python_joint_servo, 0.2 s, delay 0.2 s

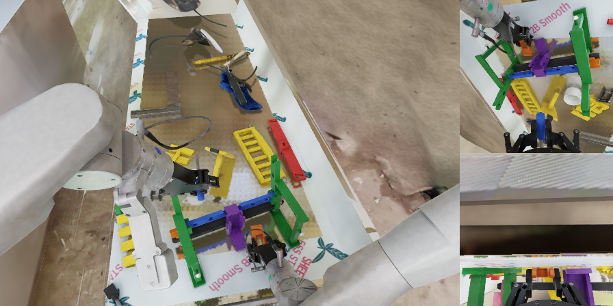R joints 109 18 -129 -122 -44 32 67, 433 -54 19, 77 2 -64, -4 100 -1, 28. L joints -142 41 117 -97 -14 -41 -57, 437 82 266, 34 -39 -86, 15 92 -36, 11. Camera 121 71 694, 68 -10 -73, -15 -99 0
right.servo_j([1.897, 0.317, -2.259, -2.128, -0.763, 0.566, 1.178])
right.gripper.move(0.028)
left.servo_j([-2.473, 0.711, 2.037, -1.689, -0.238, -0.710, -0.988])
left.gripper.move(0.011)

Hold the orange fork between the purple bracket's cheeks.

right.servo_j([1.991, 0.308, -2.259, -2.185, -0.680, 0.581, 1.168])
right.gripper.move(0.000)
left.gripper.move(0.000)
